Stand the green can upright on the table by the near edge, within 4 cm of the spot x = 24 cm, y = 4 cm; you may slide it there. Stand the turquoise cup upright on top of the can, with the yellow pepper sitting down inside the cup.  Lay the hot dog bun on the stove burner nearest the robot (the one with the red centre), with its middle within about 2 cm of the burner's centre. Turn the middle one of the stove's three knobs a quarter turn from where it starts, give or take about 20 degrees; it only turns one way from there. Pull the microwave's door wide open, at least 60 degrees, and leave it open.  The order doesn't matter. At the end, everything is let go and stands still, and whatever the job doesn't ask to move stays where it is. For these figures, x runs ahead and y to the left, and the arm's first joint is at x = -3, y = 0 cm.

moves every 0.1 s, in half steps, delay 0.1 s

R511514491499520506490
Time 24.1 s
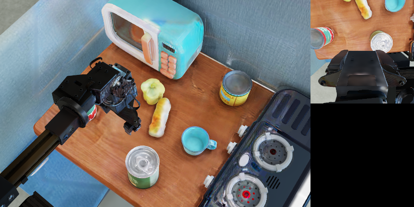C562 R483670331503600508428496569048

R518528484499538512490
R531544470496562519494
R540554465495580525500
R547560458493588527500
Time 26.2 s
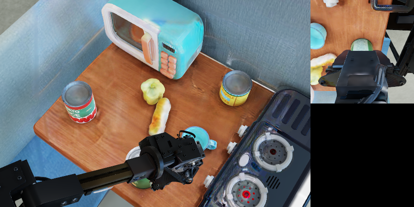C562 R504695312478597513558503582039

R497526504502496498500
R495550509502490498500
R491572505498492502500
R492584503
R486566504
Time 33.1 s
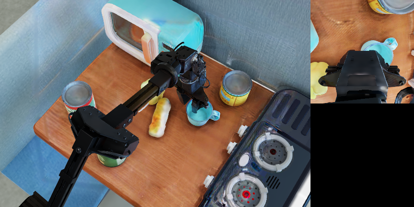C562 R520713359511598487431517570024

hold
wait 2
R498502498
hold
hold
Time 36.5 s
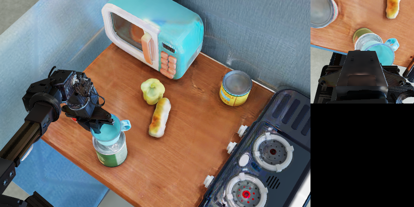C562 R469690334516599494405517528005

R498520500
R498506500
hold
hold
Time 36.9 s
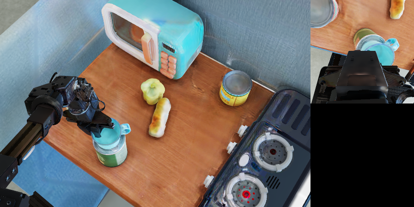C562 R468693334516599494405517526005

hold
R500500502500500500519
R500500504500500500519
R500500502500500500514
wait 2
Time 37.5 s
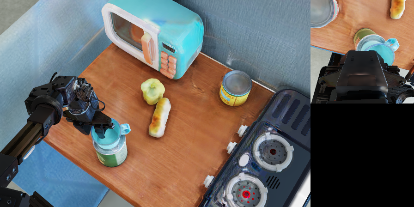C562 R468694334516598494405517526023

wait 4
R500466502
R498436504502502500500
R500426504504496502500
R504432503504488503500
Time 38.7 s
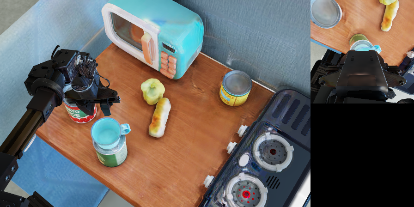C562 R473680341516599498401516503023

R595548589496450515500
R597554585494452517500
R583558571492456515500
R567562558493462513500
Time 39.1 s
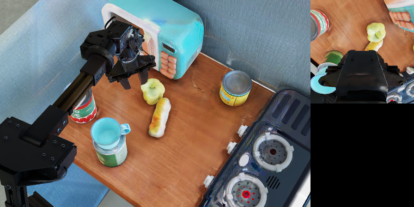C562 R489687359509600501408509462023

R543556537497472510500
R525550521499480508500
R507526507501492506500
R504508502
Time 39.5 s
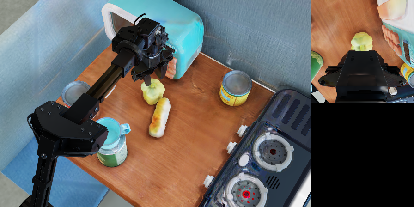C562 R497696366504600498417503445023

hold
hold
R500518496501500506500
R499538494501500506500
R503540492
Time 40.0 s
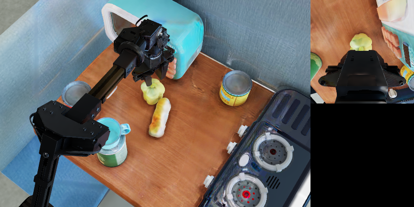C562 R497698366503600500417503444023

R501536494
R500520496
R500508498
hold
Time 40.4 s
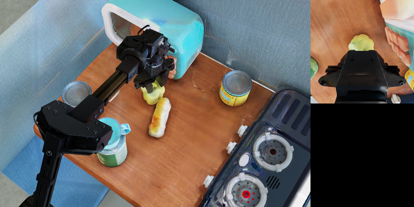C562 R497704365503600499417502444023

hold
hold
hold
hold
hold
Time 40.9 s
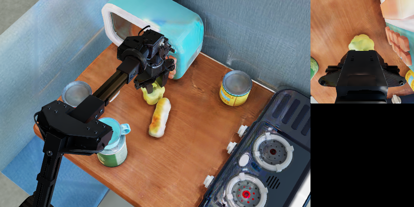C562 R497704365502600499417501444023

hold
hold
R498500498500500500477
R498500498500500500477
R500498500500500500489
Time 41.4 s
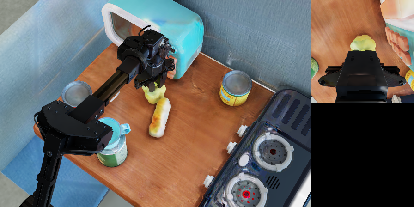C562 R497703365502600500417501444008

R500504498500500500495
hold
hold
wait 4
R500466502
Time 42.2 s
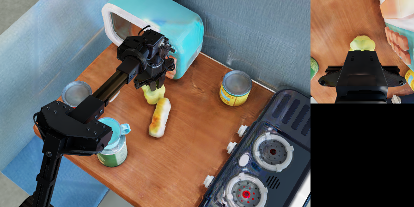C562 R497703365502600500417502444004

R500432502
R498400500
R498380502506500497496
R479380478506500497496
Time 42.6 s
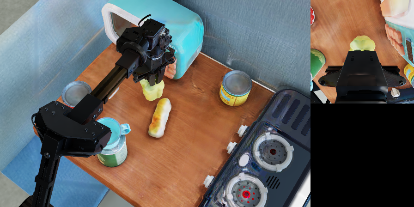C562 R497693365500600497417498444004

R462390454502500498496
R448406434502500496496
R442422420505500495496
R435436409505500495496
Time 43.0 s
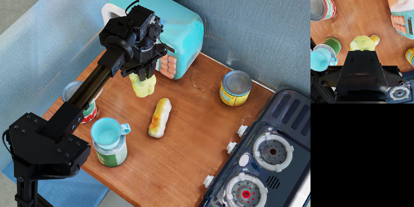C562 R491676354499600497416498445004

R433442407507500495496
R435458411505498495496
R442470418505498495496
R461490446
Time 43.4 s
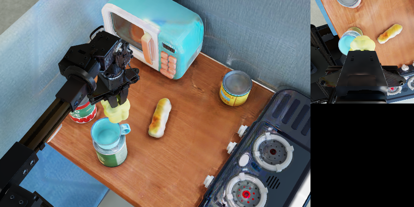C562 R478670336499600498416498446004

R479504472
R493502489
R498496496
R498490500
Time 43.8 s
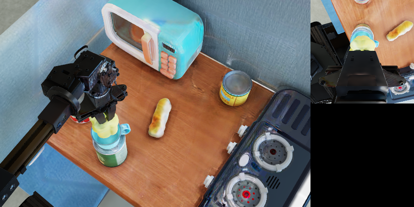C562 R474671330500600499416499445004

R500492500
R500492500
R500490500
R500494500
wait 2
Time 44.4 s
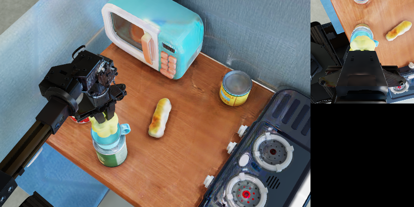C562 R474671330501600500416501445004

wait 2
R498516500498500502496
R498532500
R496544500
R498548500
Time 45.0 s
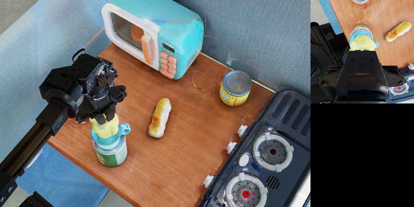C562 R474673330502600501416502445004

R498546498
R496542498
R498526498
R498512498
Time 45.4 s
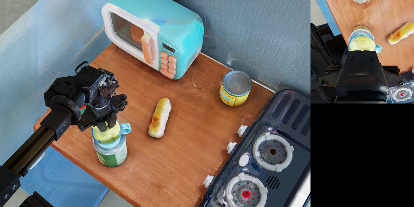C562 R474681330502600501416502445004

R498506498
R498506500
R498506500
R498506500
R498504500
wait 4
R500502500498500500540
R500502500498500500540
R498502500500500502534
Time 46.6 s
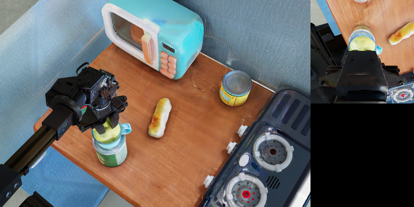C562 R474682330501600500416501445023

R500496500502500500515
R502496500
hold
hold
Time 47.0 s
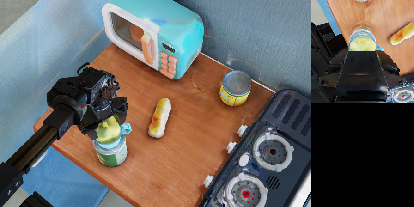C562 R474682330501600499416500445047

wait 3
R500466500
R498434498502502502500
R506434503502510500500
R513452507500520500500
R542488531500532500500
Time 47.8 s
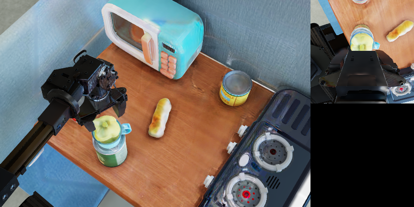C562 R474673331501600500414501449047

R571516554502540500500
R595550567496550502500
R604570574497556504500
R590602562497560504500
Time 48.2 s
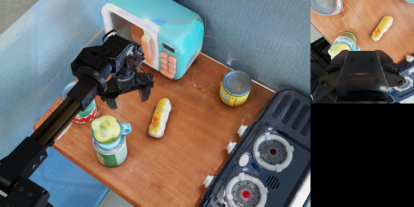C562 R488675343502600501403502476047

R572626548497562504500
R541632523493554507500
R519628508493544507500
R504594498495530505500
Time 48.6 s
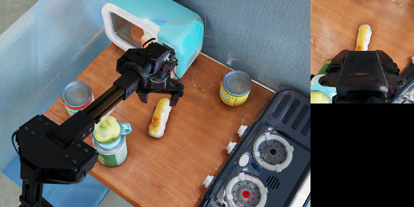C562 R501697353502600500401502516047

R499564494496520502500
R500530496498510502500
R500512496
R500504498
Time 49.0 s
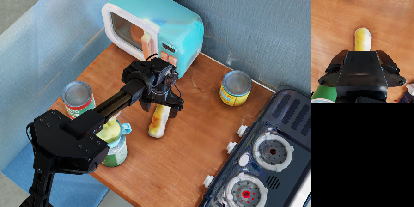C562 R501707353501600498404502528047

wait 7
R500524502502504500500
R500550500502506500500
R500556496
R500548496
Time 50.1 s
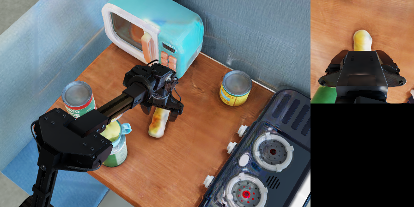C562 R501713353501600499405501530047

R500524500
R500510500
hold
hold
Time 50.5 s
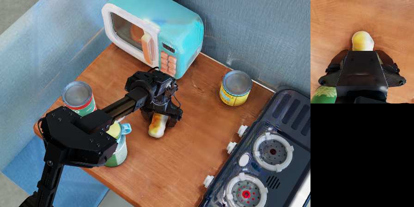C562 R501718352500600499405501530047

hold
R500500502500500500460
R500500500500500500460
R500498500500500500467
R500498502500500500468
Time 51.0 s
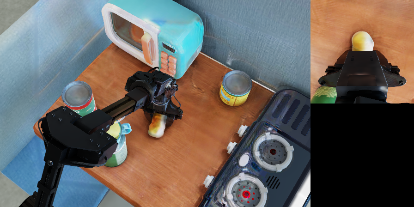C562 R501718352500600499405501530032

R502498502500500500468
R502500498500500500468
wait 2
R508472497
R517444494502500498490
R538446461500508498490
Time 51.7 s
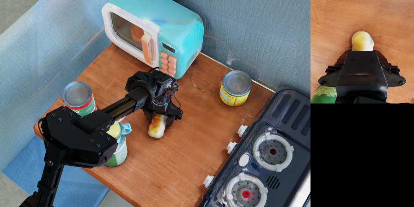C562 R501717351499600498405500531032

R561452434502516498490
R579456416500522498490
R588458409500524498490
R591460405502524496490
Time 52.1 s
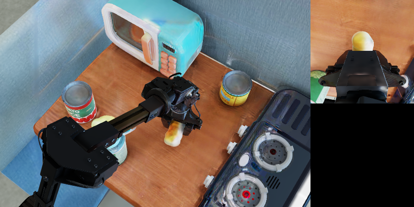C562 R512708341500600499408501540032

R589460401500524498490
R587464401498524498490
R589470401498524500490
R583476403498524500490
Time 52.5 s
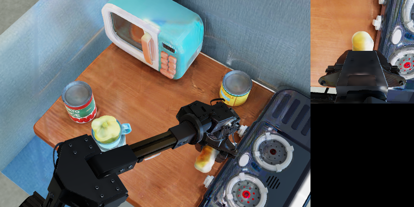C562 R529701324500600499415501553032

R581478404498524500490
R563494420498520500490
R547504438498518500490
R520530465498512502490
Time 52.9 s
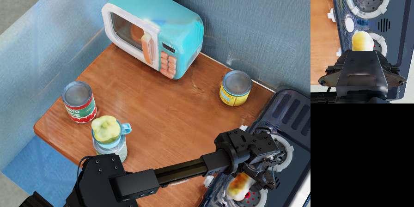C562 R543697309501600499425501566032

R505546487500510502490
R500546496
R496540498
R496522502
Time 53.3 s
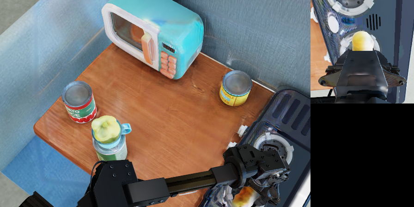C562 R546704305500600499428501569032

R496508502
R496502502
hold
hold
hold
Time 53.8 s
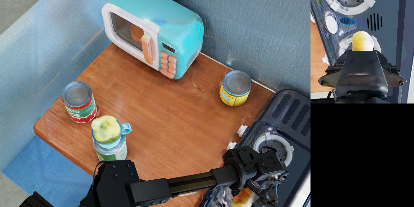C562 R546706305499600499428501569032

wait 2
R500498500500500498514
R500500500500500500509
R500500500500500500507
hold
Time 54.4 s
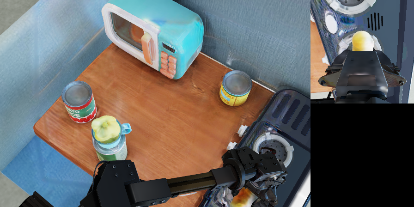C562 R545707305499600499428500569041

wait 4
R502464504500496498500
R503426508500494496500
R501416508498482496500
R503420506498470496500
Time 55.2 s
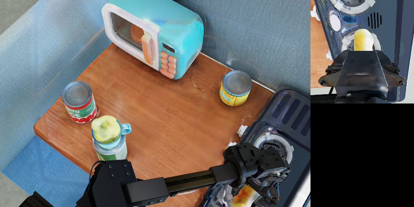C562 R545700305499600499427500568041

R497458529496448498500
R494490551496430498500
R487508580494416501500
R485518596492408501500
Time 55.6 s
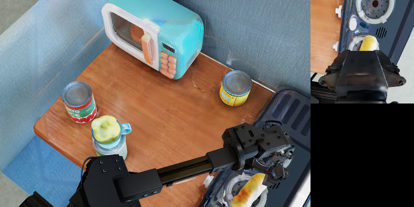C562 R545691312502600499406502534041

R484526605490404499500
R483528607490404499500
R482532603492406501500
R484536599492408501500
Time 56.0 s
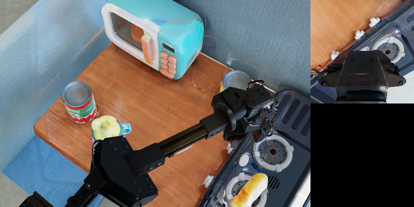C562 R542694331505600498406504468041

R487542576492420499500
R491546556494434497500
R498556518494458499500
R507566491494478501500
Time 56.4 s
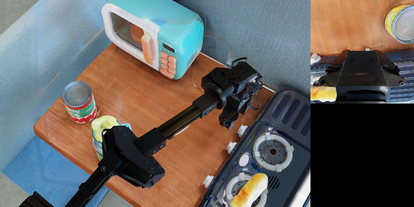C562 R540701344506600498435503424041

R505546471494492501500
R499526462496498498500
R502508470
R506490485
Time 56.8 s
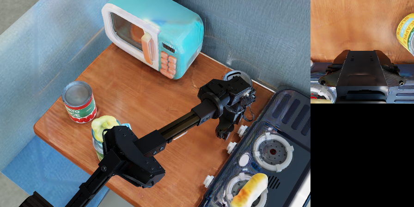C562 R539711341505600497441501419041

R507492493
R503498494
R503498494
R505498493
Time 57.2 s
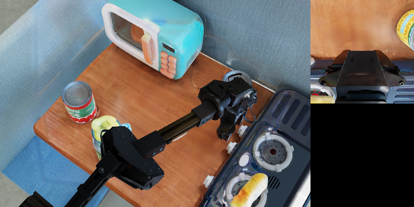C562 R539710340506600497440501420041

R504498498
R504496498
R502498498
hold
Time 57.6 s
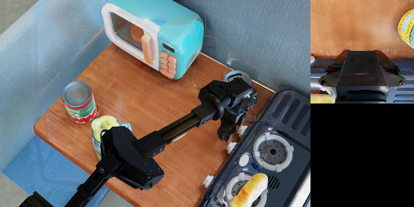C562 R539710340507600496441501419041

hold
hold
hold
R500500500500500500468
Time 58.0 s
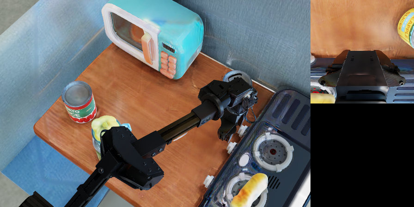C562 R540709340507600497441501419041

R500500500500500500468
R500500500500500500481
hold
hold
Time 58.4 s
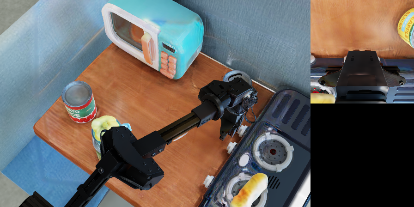C562 R540709340507600496441501419008

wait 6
R501522494498500500500
R503542490
R498528484
R494506481
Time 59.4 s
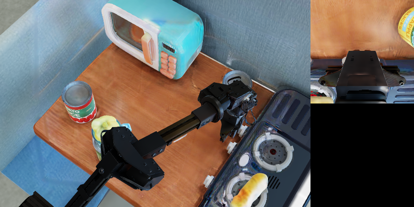C562 R540712339508600497441503419008

R491496479
R489492479
R487494477
R487498477
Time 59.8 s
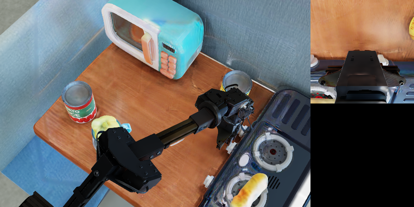C562 R538713336507600497441502419008

R490512485
R495524491
R497520494
R500514496
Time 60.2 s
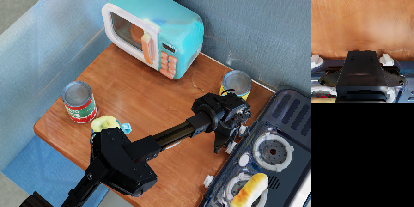C562 R537713334508600497441503419008

R498512496
R498512496
R497514494
R497514494
R500512496
R498510498
R500508498
R500510496
R500506498
R500504498
R500506498
R500506498
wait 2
R500504500
R500504498
R500504498
R498504498
hold
R493468511500500500538
R484434522500500500538
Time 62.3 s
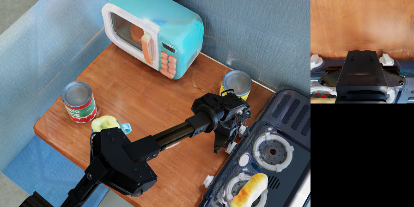C562 R537713334509600497441503419014

R462426539510514497525
R446424555519532490506
R421418582530550480500
R397428603538564477500
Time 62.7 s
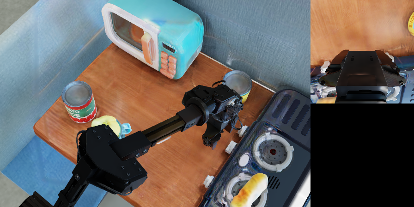C562 R531707337511599499425507434045

R383428613542566481500
R377428613544562485500
R376430611554560498500
R374434610566556510500
